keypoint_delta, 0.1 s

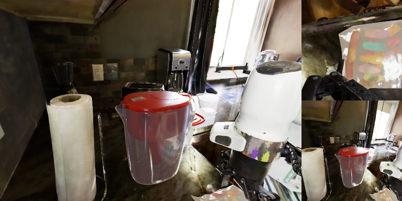R 228 373 256, 2 100 0, 23 0 -97, 88. Camera 399, 1 36 93, 100 -3 0

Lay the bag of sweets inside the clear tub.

R499507500496500505500502497
